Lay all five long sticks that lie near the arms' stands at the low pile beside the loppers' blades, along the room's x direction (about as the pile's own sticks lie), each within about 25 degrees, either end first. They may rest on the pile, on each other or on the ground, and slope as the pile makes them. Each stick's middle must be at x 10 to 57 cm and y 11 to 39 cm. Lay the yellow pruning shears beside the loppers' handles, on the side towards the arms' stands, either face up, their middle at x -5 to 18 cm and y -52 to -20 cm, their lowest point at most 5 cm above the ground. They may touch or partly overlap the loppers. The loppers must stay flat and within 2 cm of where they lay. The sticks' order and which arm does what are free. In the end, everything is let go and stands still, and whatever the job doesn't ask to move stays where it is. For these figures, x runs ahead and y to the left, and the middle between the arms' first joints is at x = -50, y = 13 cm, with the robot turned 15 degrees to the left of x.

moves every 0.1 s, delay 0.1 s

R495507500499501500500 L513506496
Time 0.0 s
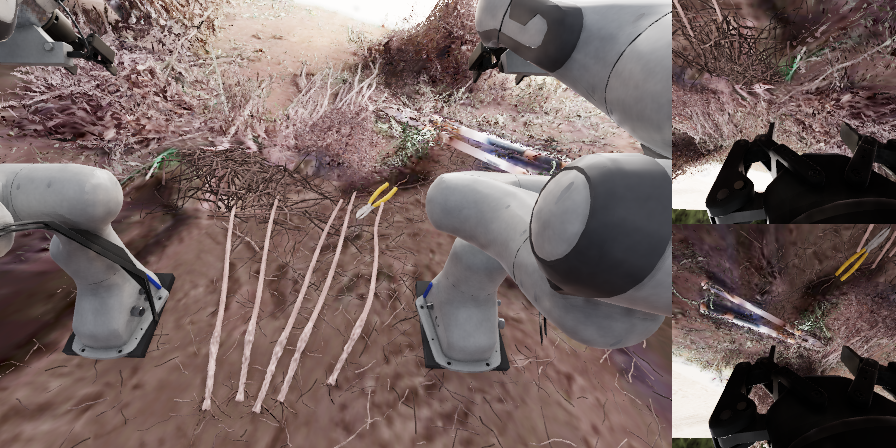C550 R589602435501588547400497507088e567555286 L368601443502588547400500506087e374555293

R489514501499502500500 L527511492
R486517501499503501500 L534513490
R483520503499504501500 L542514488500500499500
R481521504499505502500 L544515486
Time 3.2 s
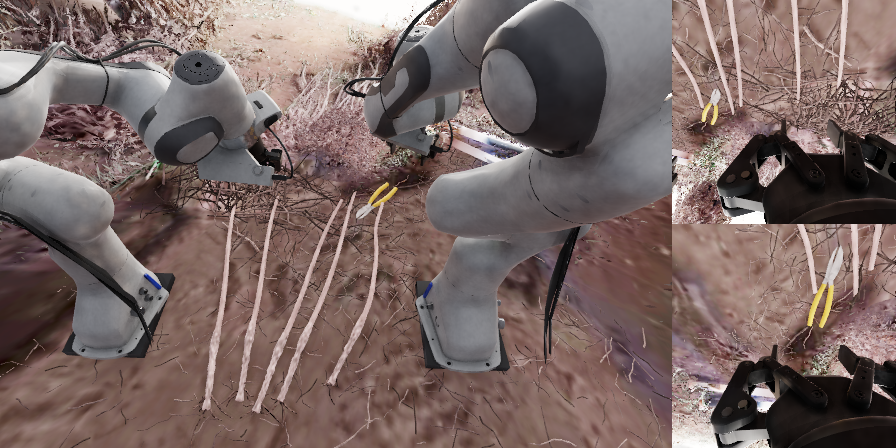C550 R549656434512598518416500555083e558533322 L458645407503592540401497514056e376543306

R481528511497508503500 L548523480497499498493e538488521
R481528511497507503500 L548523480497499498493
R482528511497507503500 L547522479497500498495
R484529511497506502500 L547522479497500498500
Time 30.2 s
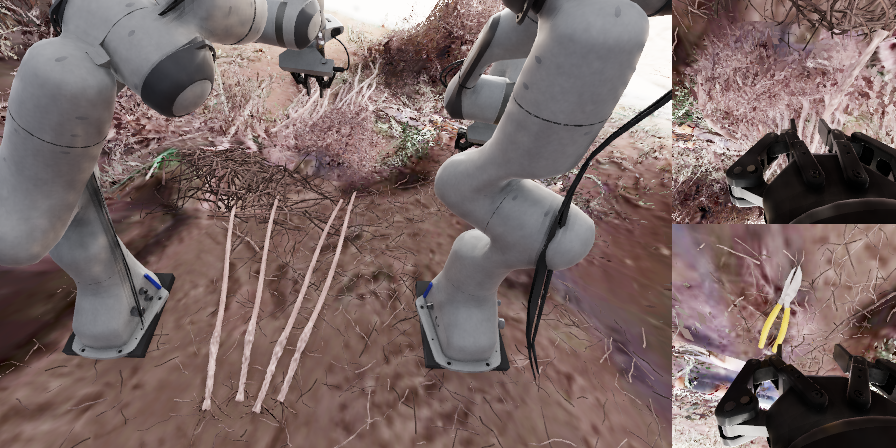C550 R604673453504599514404500529072e575530365 L487643493503597524403497524035e435554372

L503492454502500497500
L503492456502500497500e483480465
L504493456503500497506e483482465
L505493456503500497506
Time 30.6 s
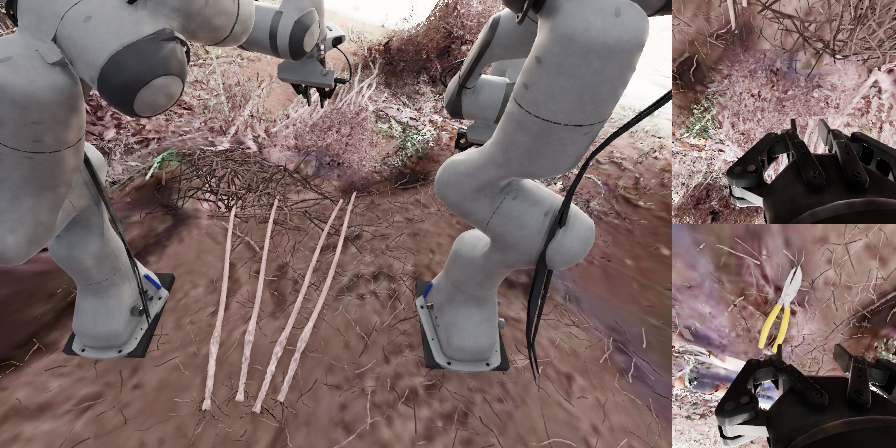C550 R604673453504599514404500529072e575530365 L488643478504597524403498524035e431548362

L506493458504500497500
L506494459504500497500
L506495459503500497500
L506496461503499497500
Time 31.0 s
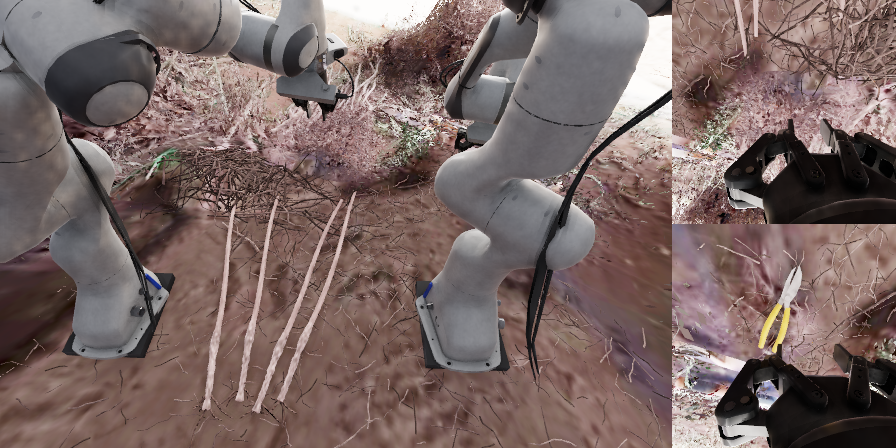C550 R604673453504599514404500529072e575530365 L489644463504597525403498525041e427544351

L507497461503499497500
L508498462504500497500
L509498463504500496500
L510500464505500496500
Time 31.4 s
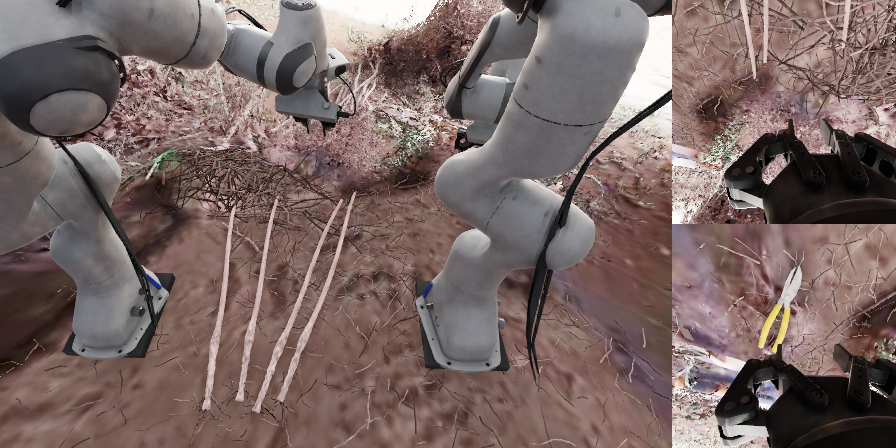C550 R604673453504599514404500529072e575530365 L490646449504597525403497525041e422541343

L510502464505500496500e489500471
L510502466505500496500
L511504467505499496500
L512505468505499496500
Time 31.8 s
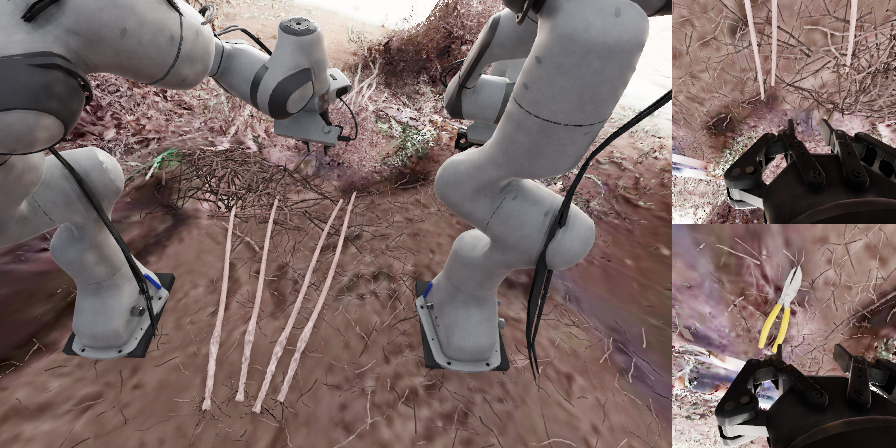C550 R604673453504599514404500529072e575530365 L491651434504597526404497527041e417541335

L512505471505498496500
L512507472506498496500
L513508473507498496500
L514509474507499496500
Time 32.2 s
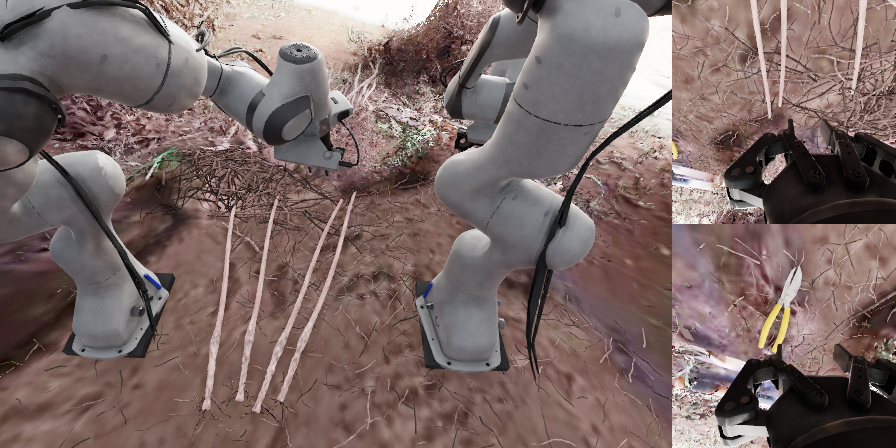C550 R604673453504599514404500529072e575530365 L491657421505597525404498527041e415541329

L515512473507499496500
L516514472507499496500
L516514473507498495500
L516515473506498495500
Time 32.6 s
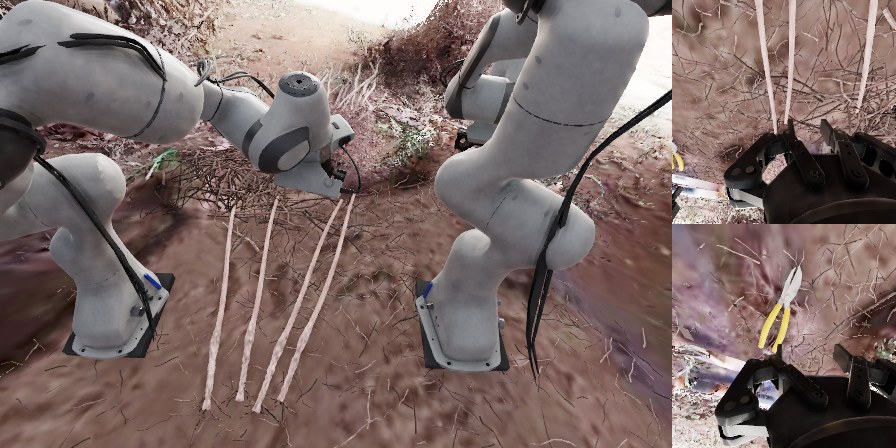C550 R604673453504599514404500529072e575530365 L492663409505596527404497527041e414543324

L516515472506499495500
L517515473506499496500
L517516472506499496500
L518516471506498496500
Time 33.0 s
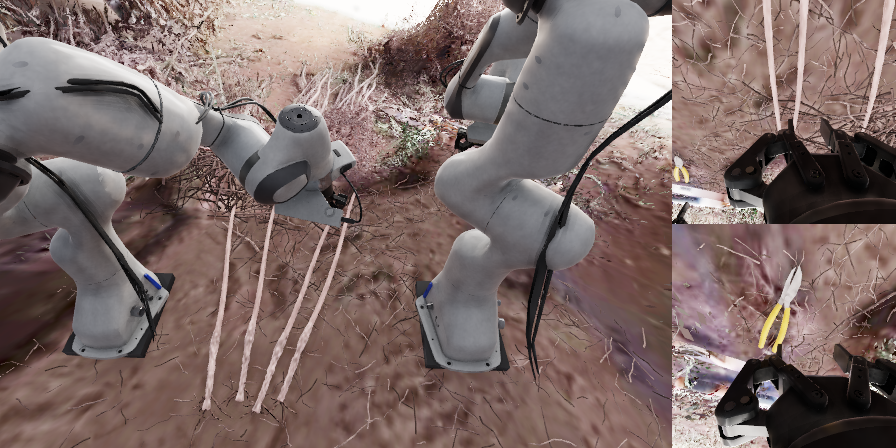C550 R604673453504599514404500529072e575530365 L493671397505596528404497528041e413545318

L518517472506498495500
L519517471506499495500
L518518471505499495500
L518517473505499495500
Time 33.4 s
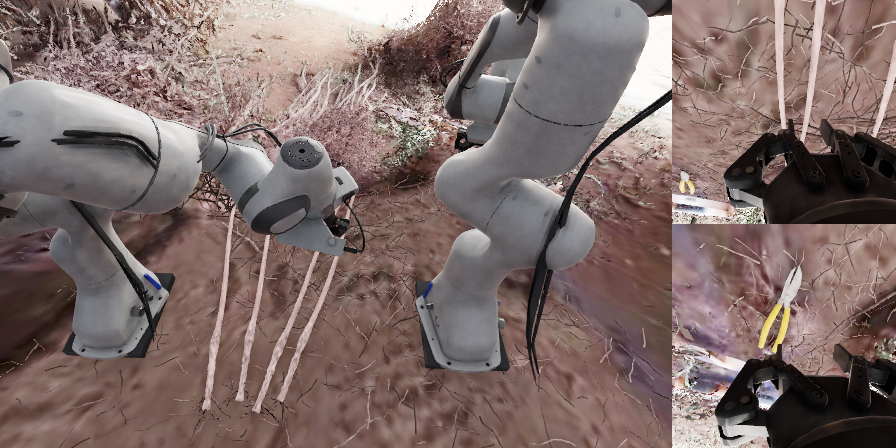C550 R604673453504599514404500529072e575530365 L494678385506595529404497528041e413549313

L518511483504498495500
L519509487504498496500
L520507489504498495500
L521506489503499495500
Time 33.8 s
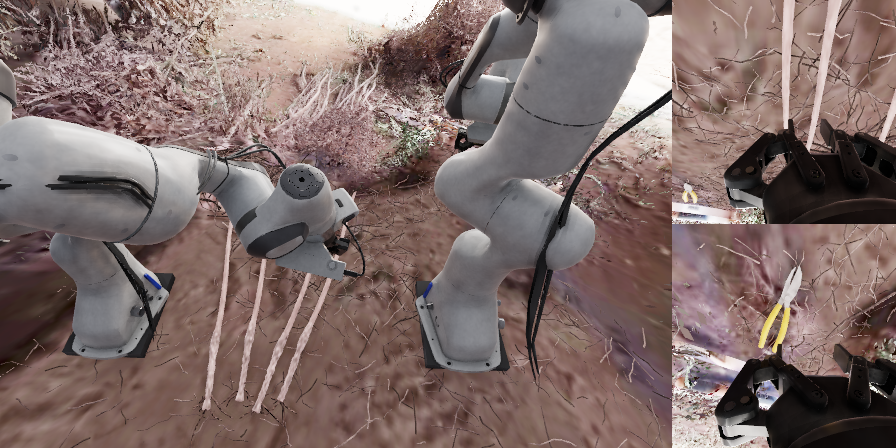C550 R604672453504599514404500529072e575530365 L494683378505595530404497528041e413551309

L522505489503499495500
L521504491503499495500
L521503493503499495500
L521502495503499495500
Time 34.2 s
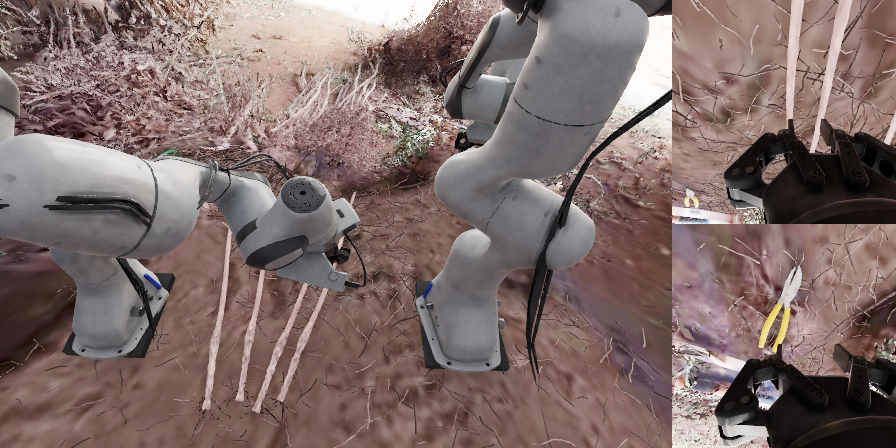C550 R604672453504599514404500529072e575530365 L494686373505595530404496527041e413553307

L521502495503499495500
L521502495503499495500
L521502495503499495500
L520500497503499495500
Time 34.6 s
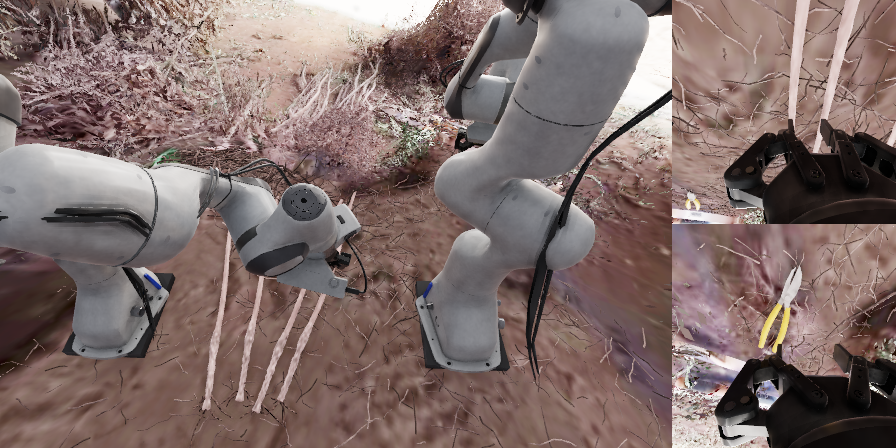C550 R604672453504599514404500529072e575530365 L494687371505595530404496527041e413554306

L520499500503499495500
L520498501503499495500
L520498502503499495500
L520497502502499495500
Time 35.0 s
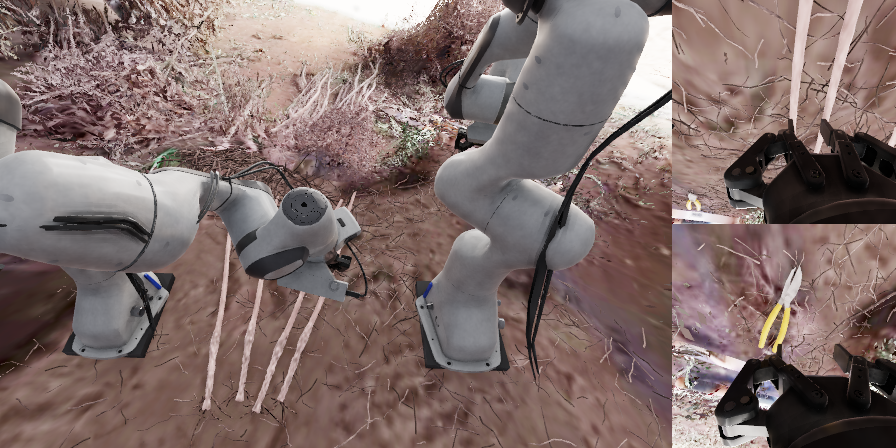C550 R604672453504599514404500529072e575530365 L495688370505595531404496527041e413555305

L520498502502499495500
L517499502502499496500e504512490
L511500502e503510492
L506501503
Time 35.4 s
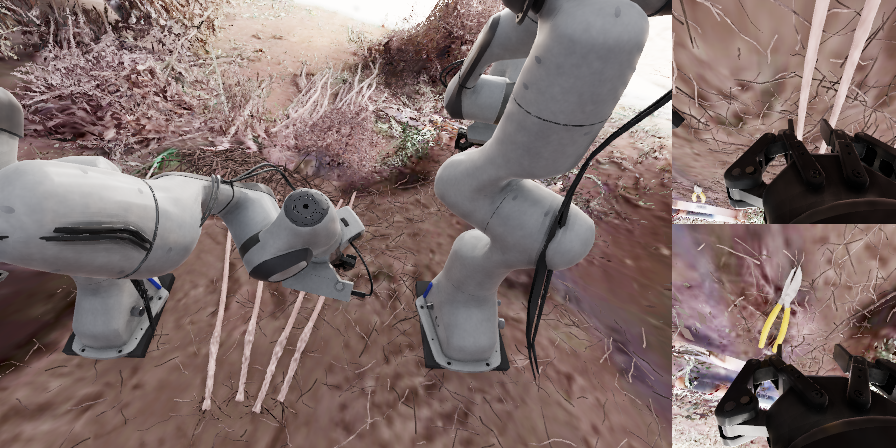C550 R604672453504599514404500529072e575530365 L498687370509594532404500526041e414557303

L502500503
hold
hold
hold
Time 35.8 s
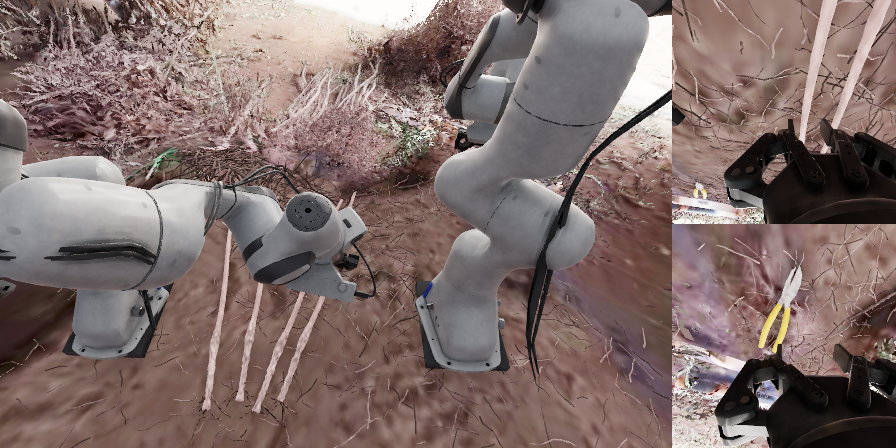C550 R604672453504599514404500529072e575530365 L500688371509594534403500526041e414559301

L499499498
L499499498
L499499497
L499499498
L499499498
L499499498
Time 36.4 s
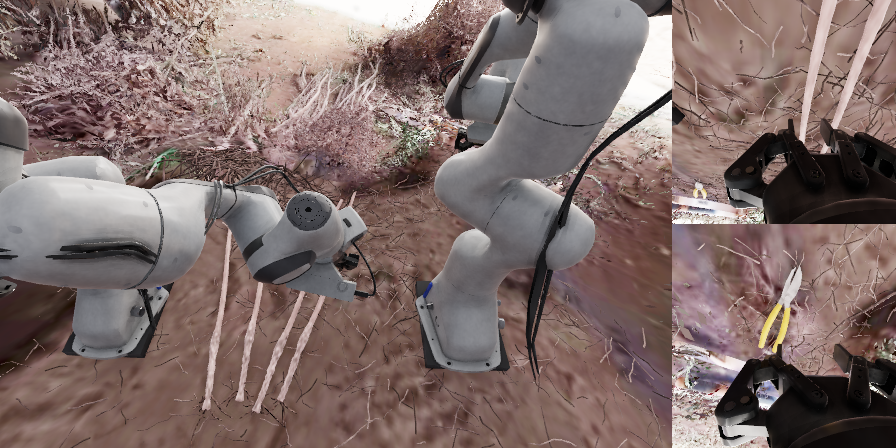C550 R604672453504599514404500529072e575530365 L500688371509594534403500526041e415559302

L499499498
hold
hold
L498500501
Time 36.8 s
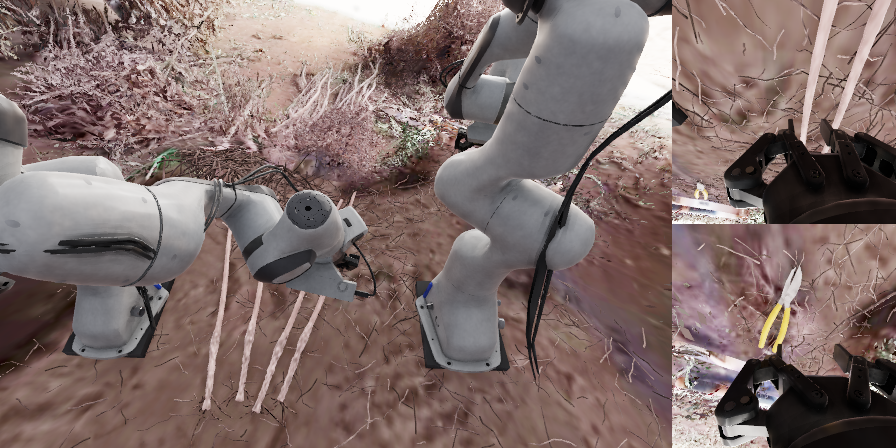C550 R604672453504599514404500529072e575530365 L500688370509594533404500526041e414558302

L498500501
L498501501
L498501501
hold
hold
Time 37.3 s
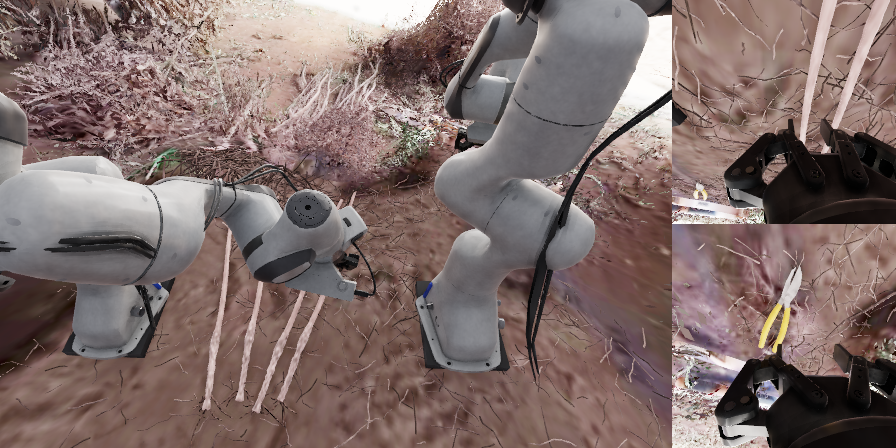C550 R604672453504599514404500529072e575530365 L500688371509594533404500526041e415558302

L498506500500501500500
L497512501500502500500
L497518501
L499521501
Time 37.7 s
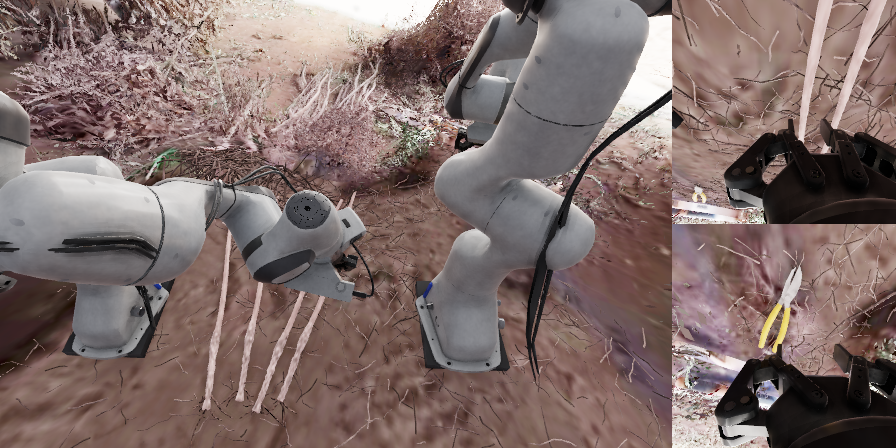C550 R604672453504599514404500529072e575530365 L499689371509594532404499527041e415558303

L501519501
L503515501
L505510501
L506506501
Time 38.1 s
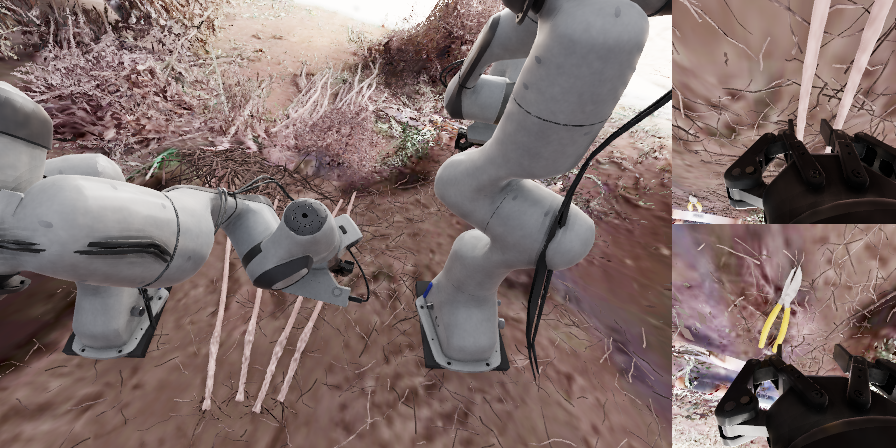C550 R604672453504599514404500529072e575530365 L497694371508595531404499528041e418559304

L507503501
L507503502
L507502502502501499460
L505503502502501499460
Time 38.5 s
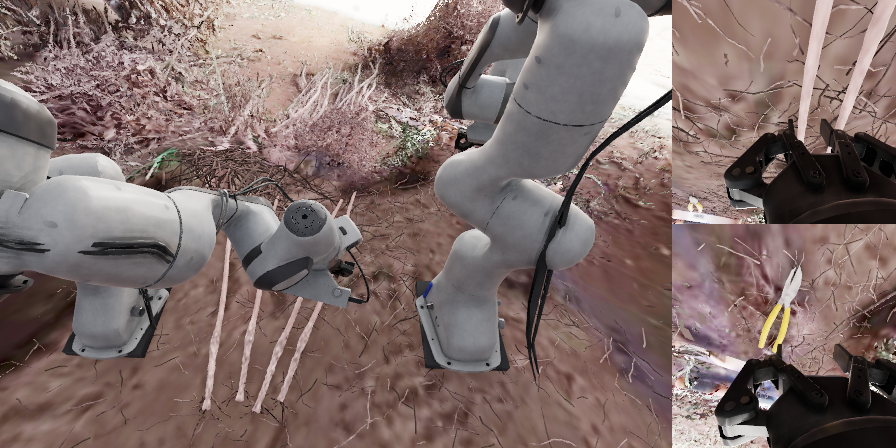C550 R604672453504599514404500529072e575530365 L497695370509595531404500528041e419560304

L504502503502501499463
L502502502502500500473
L501501502501500500482
L500501501501500500489
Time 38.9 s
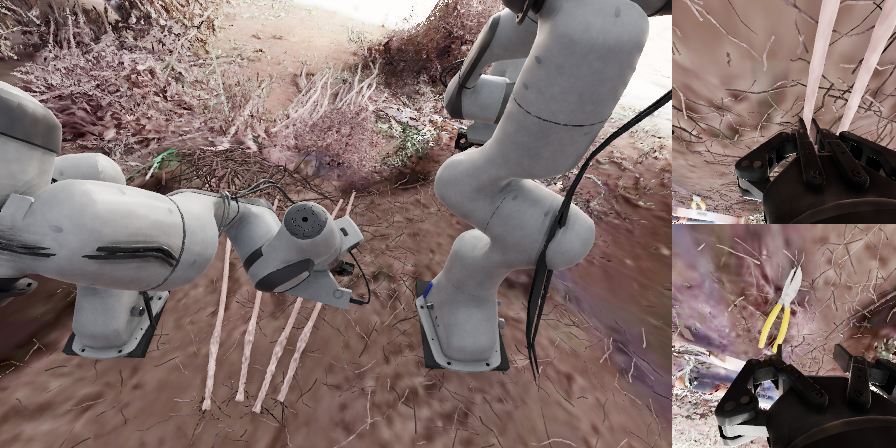C550 R604672453504599514404500529072e575530365 L499695371510594532404500529011e419560304

L500501501501500500489
L500501501501500500489
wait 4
L498479501
L495456501
L490435499
L481424495
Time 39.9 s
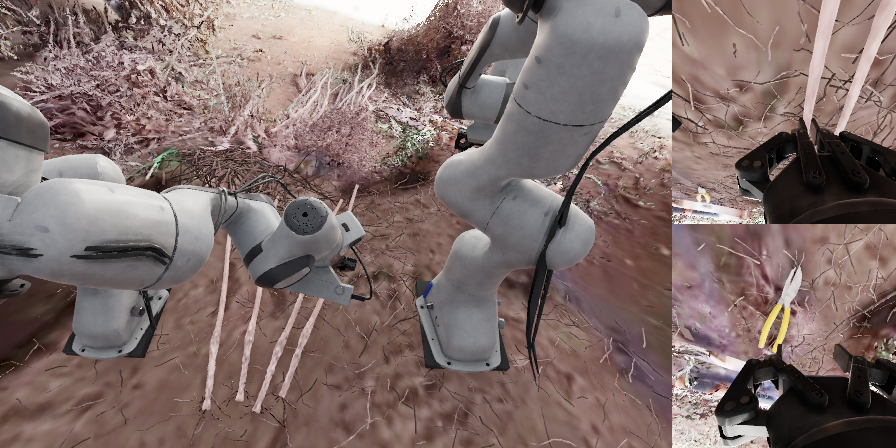C550 R604672453504599514404500529072e575530365 L500689372511593534405501530011e415559303

L472424491497498502490
L466427490496498503490
L468454492496497504490
L473479494496497504490
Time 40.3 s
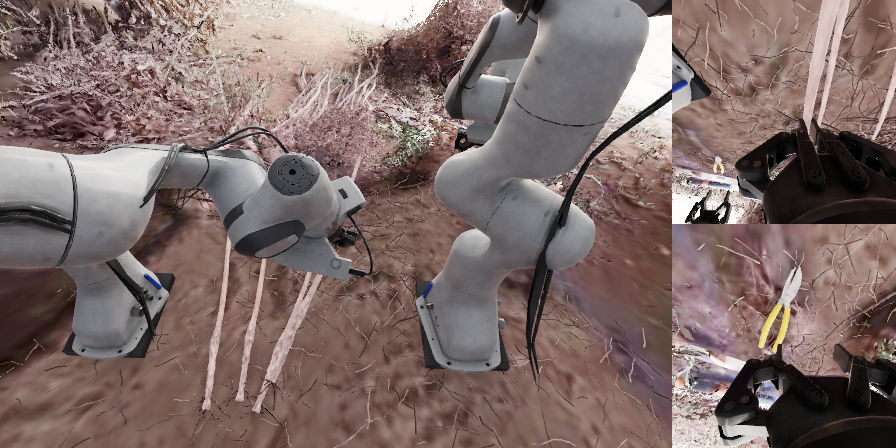C550 R604672453504599514404500529072e575530365 L499664371514592536405502531011e399553300

L478498498497497504490
L481505500498497504490
L483505501498497504490
L484504500498497504490
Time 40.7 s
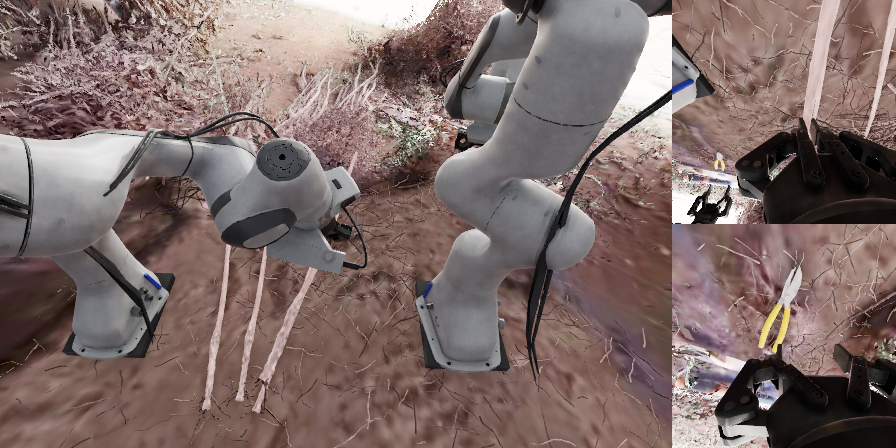C550 R604672453504599514404500529072e575530365 L497661370513593535405502531011e393551300

L487502498497498503490
L492501497497499502490
L496501497
L499501498
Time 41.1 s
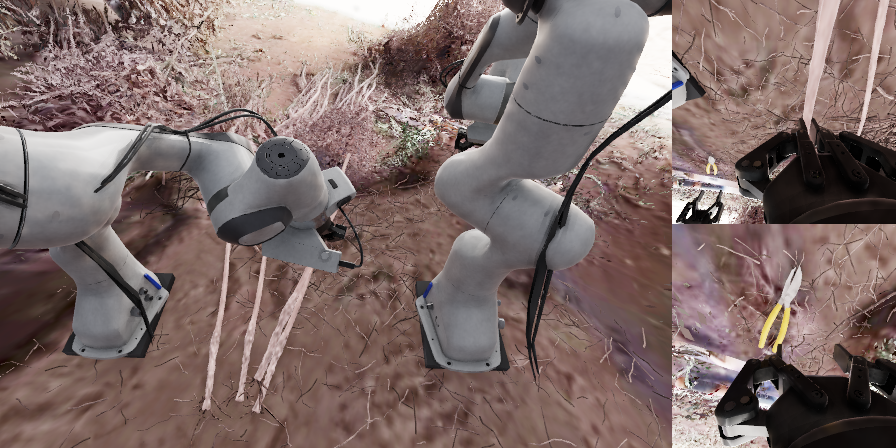C550 R604672453504599514404500529072e575530365 L493661371510594534404500529011e392549301

hold
hold
hold
L501499501
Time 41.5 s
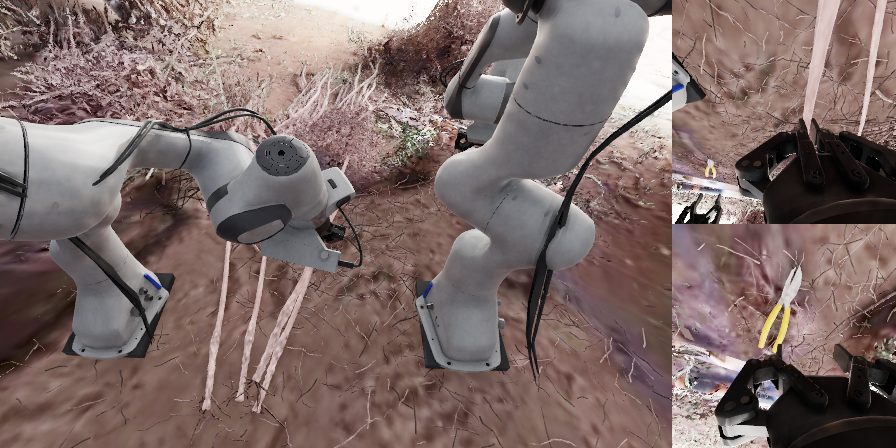C550 R604672453504599514404500529072e575530365 L493662370509594532404500529011e392548303

L501499501
L501499501
L501499501
L501499501
L501499501
L501499501
L501499501
L501499501
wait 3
L497480501
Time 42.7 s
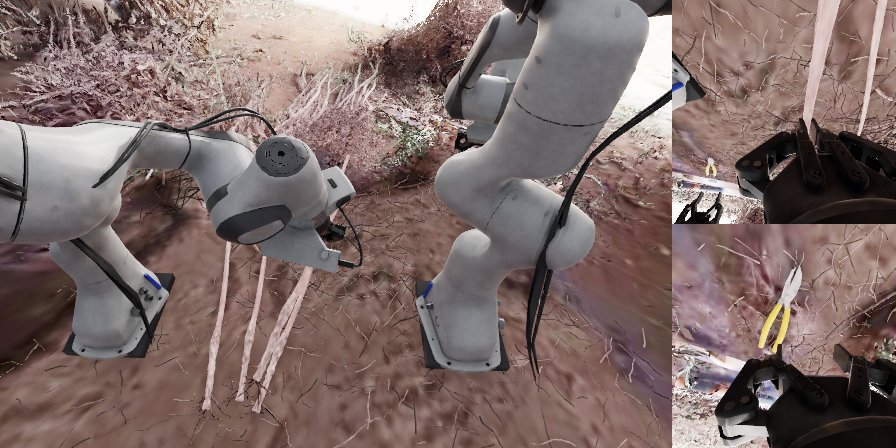C550 R604672453504599514404500529072e575530365 L493661370509594533404499529011e392548302

L494461502
L491445514
L489439524
L490452535
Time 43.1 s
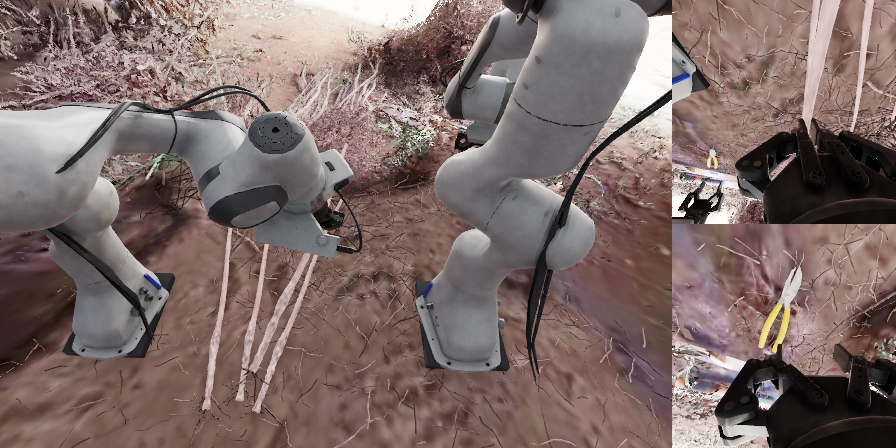C550 R604672453504599514404500529072e575530365 L492653371509594533404500528011e387548301

L491467541
L492479543
L494489546
L496495548
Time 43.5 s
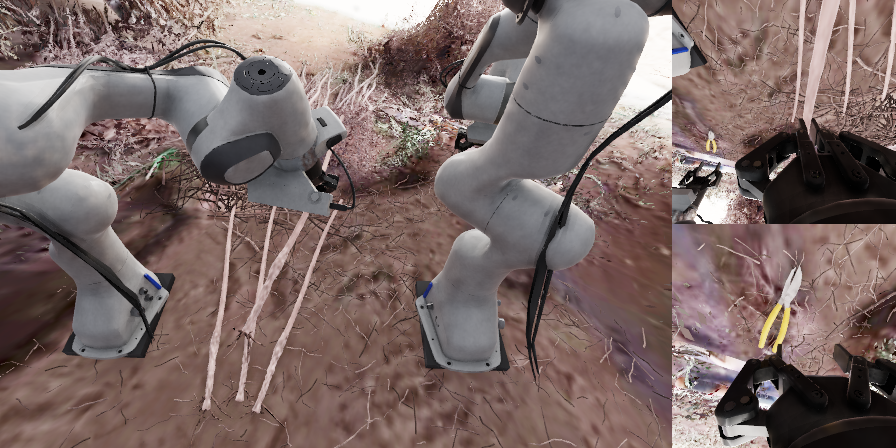C550 R604672453504599514404500529072e575530365 L489638384511593534404501528011e384547302

L498500549
L502503550
L504505550497502500490
L506506550497502499490
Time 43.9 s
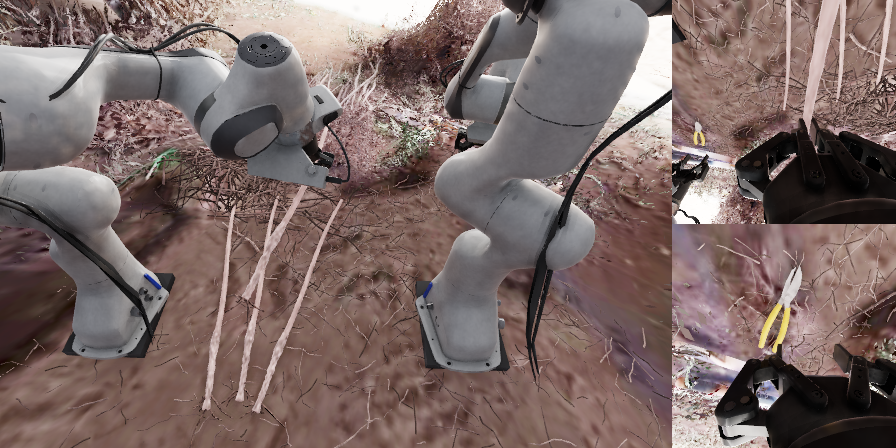C550 R604672453504599514404500529072e575530365 L487636398508593536404498527011e390545306

L507508549497503499490
L508509549497503499490
L509510548496503499490
L510510548496503499490e523479555
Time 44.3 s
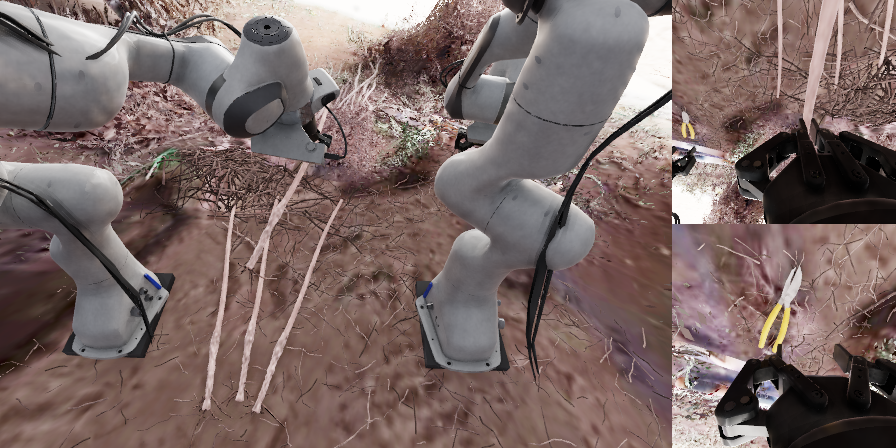C550 R604672453504599514404500529072e575530365 L486637414508593535403498526011e397541314

L510509548496503499490
L511509548496503499490
L511509548495504498490
L511508548495504498490
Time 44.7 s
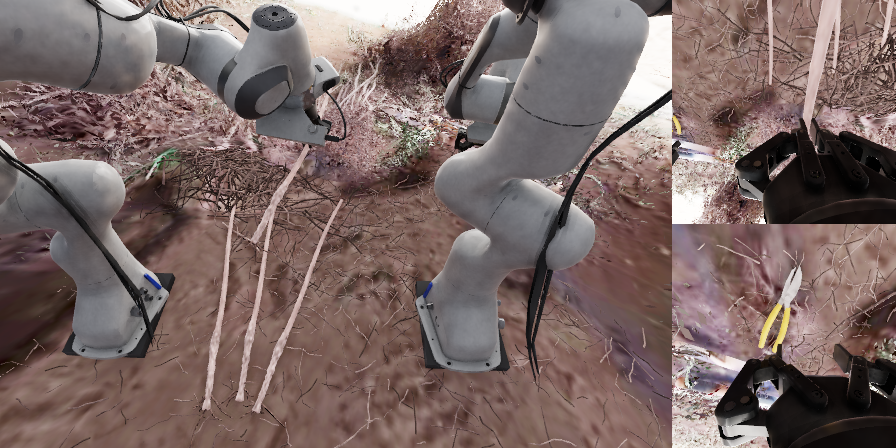C550 R604672453504599514404500529072e575530365 L485638429506594535404497526011e404537326

L512507548495504497490
L512506548495504497490
L512505547495504497490
L512503547495503496490
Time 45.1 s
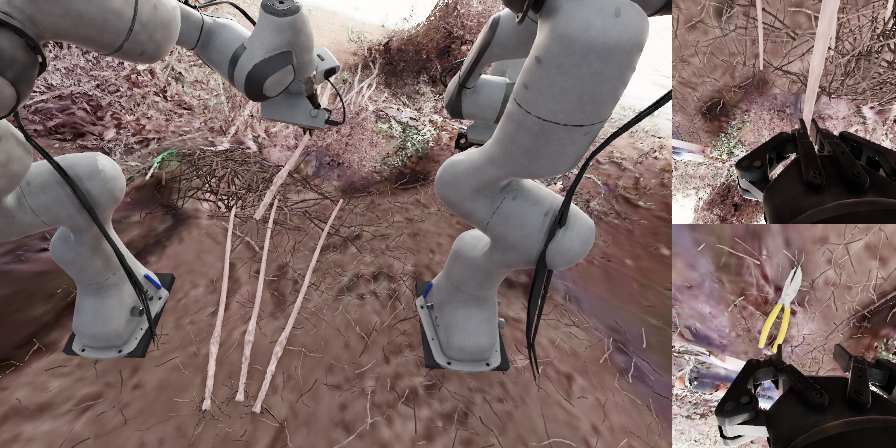C550 R604672453504599514404500529072e575530365 L485640443505594533404496527011e408535340

L513501548496503496490
L512500548496504496490
L511499548497504497490
L510499547497503497490
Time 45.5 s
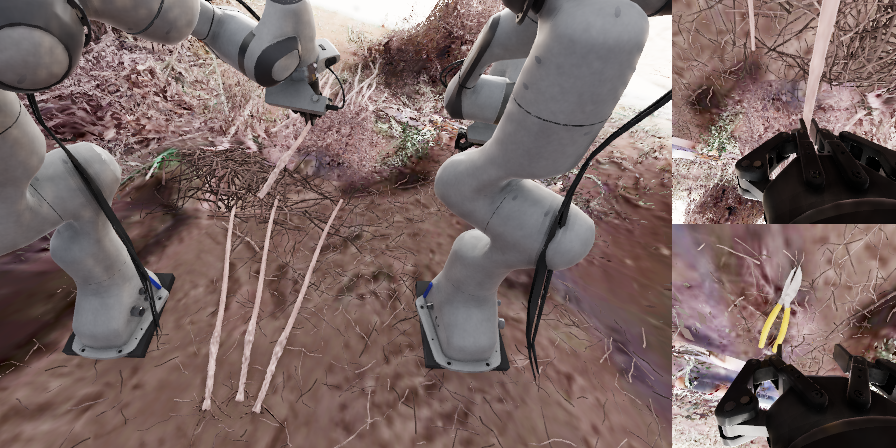C550 R604672453504599514404500529072e575530365 L485642458506595530404497528011e413536353

L509499547497502498490
L508500548497502499490
L509502550498502500490
L509503551498502500490
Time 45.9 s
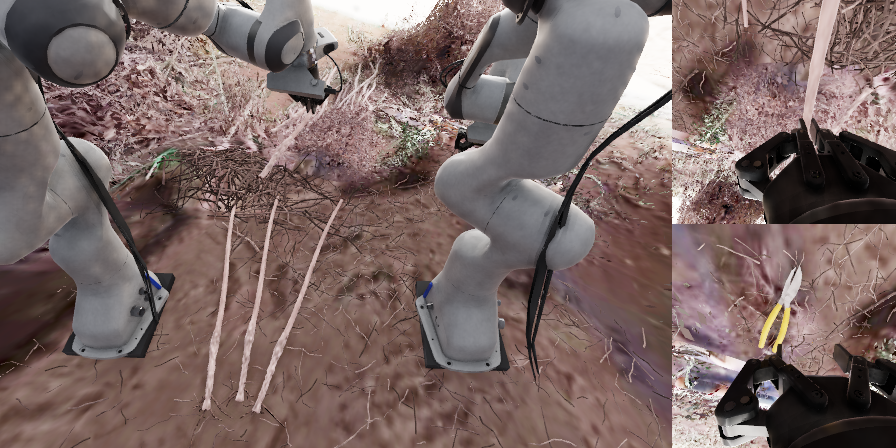C550 R604672453504599514404500529072e575530365 L485642472507596527404499529011e419539362

L509503552498502500490
L509502552498502500490
L510501553498503499490
L510500554498503499490
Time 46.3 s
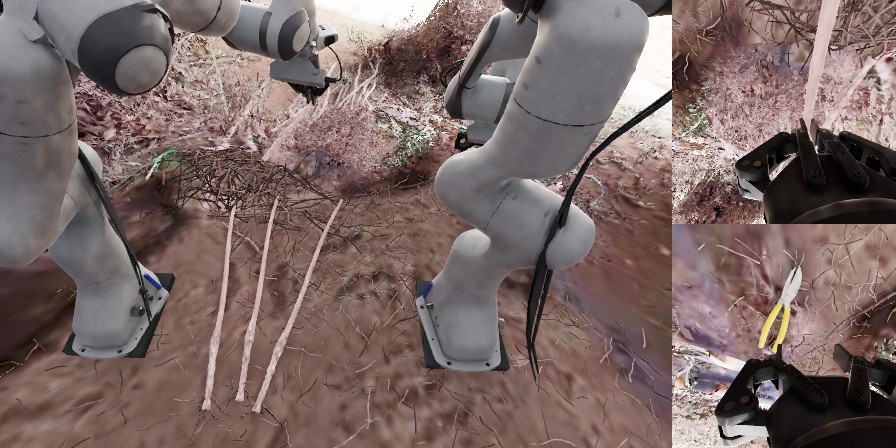C550 R604672453504599514404500529072e575530365 L485643486506596526404498529011e427546369

L510502554498503499490
L510503555498502498490
L511504555498502498490
L511507554498503498490
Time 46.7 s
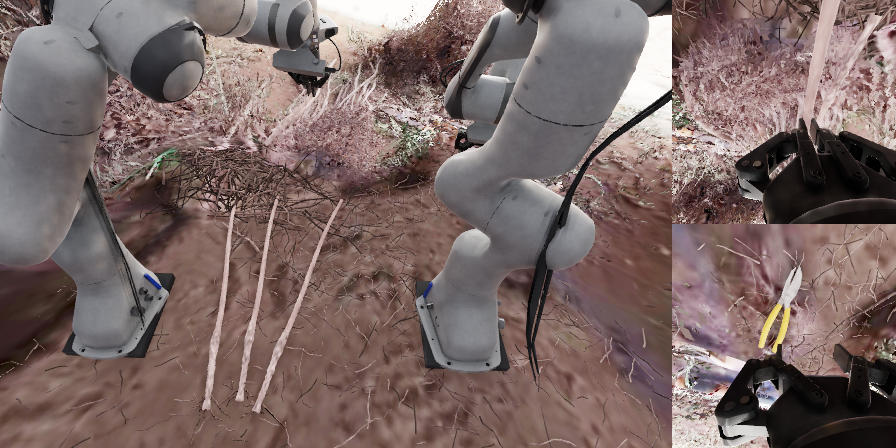C550 R604672453504599514404500529072e575530365 L484645500505597524404498529011e432554380

L512509554499503498490
L512511553499503498490
L512516551499503497490
L512520549499503497490
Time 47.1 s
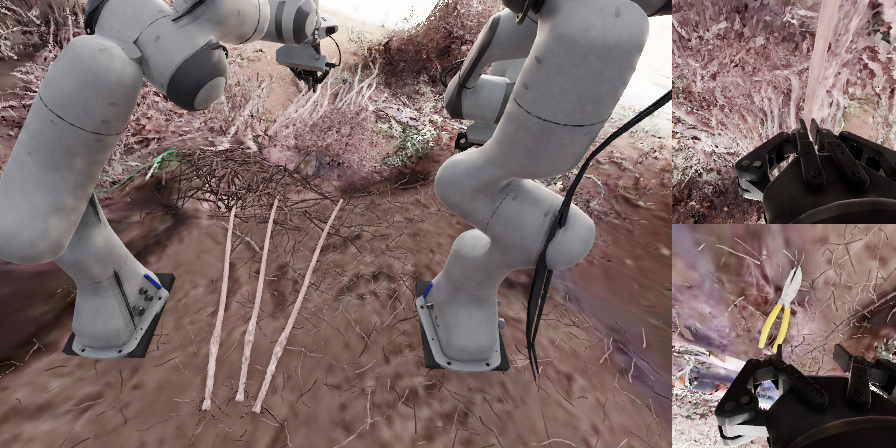C550 R604672453504599514404500529072e575530365 L484650514504598522405497530011e435565391

L511521546499503497490
L511514536500503497490
L512512529500502496490
L512509522500502496490
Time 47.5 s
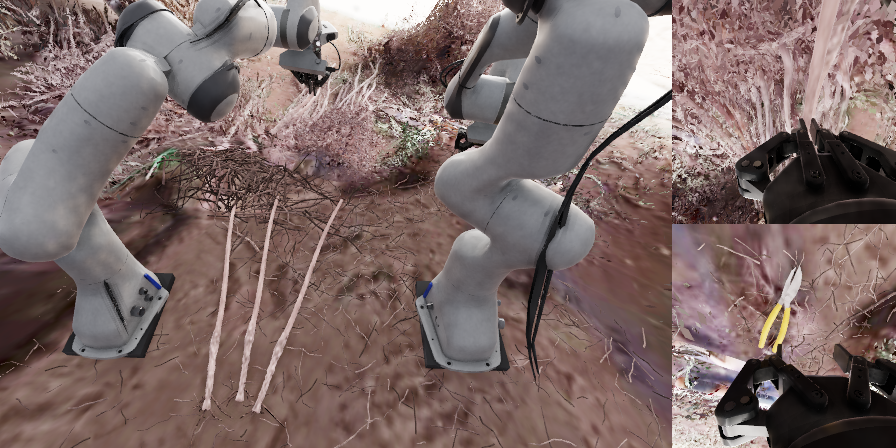C550 R604672453504599514404500529072e575530365 L484658524503598521405497530011e435576401

L512506518500502496490
L511504516500502496490
L510502515500502495490
L509499514500501495490
